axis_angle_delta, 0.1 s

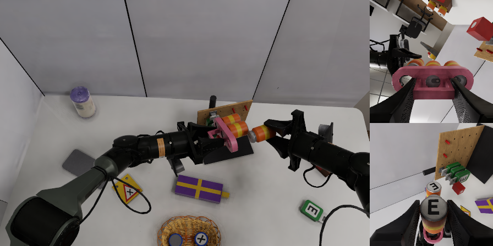R 411 -186 278, 60 66 -45, -46 -18 -87, 38. L 397 -50 255, 28 -95 -15, 81 31 -49, 48. Camera 76 8 942, 46 3 -89, 5 -100 -1

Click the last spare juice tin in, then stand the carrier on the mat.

right position: -0.3 0.5 -0.1; rotation: -0.01 -0.06 -1.00 0.5; gripper: 0.0
left position: 0.0 0.0 0.0; gripper: 0.3
